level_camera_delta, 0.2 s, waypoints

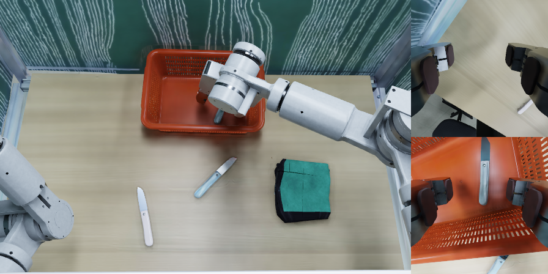R 45 1151 611, -9 96 26, 93 17 -33, 101. L -476 1101 305, -1 100 0, 76 1 65, 102. Camera 1216, 0 92 40, 100 0 0

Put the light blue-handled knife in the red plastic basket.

R478462480504491497500 L500500500
